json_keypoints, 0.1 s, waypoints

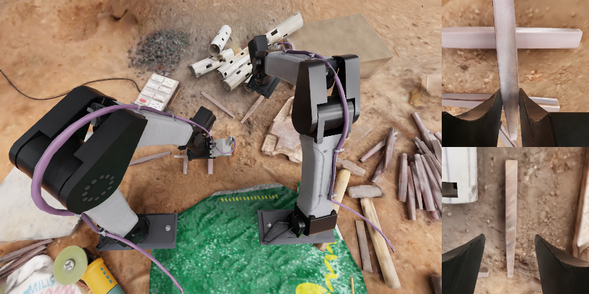R 524 -196 105, 43 -36 -83, -62 -78 2, 59. L 257 78 51, 3 -20 -98, -100 1 -4, 18. Camera 51 -1 676, 36 -2 -93, -3 -100 1
{"right": {"points": [472.6, -152.9, 204.5, 548.6, -164.9, 104.4, 499.5, -226.6, 105.6]}, "left": {"points": [252.9, 101.9, 168.2, 237.9, 78.2, 49.9, 276.2, 78.0, 51.3]}}

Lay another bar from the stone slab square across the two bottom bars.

{"right": {"points": [471.9, -153.0, 204.5, 547.7, -164.4, 104.2, 499.2, -226.4, 105.5]}, "left": {"points": [244.7, 105.6, 153.4, 233.7, 84.9, 35.3, 253.6, 84.5, 35.2]}}
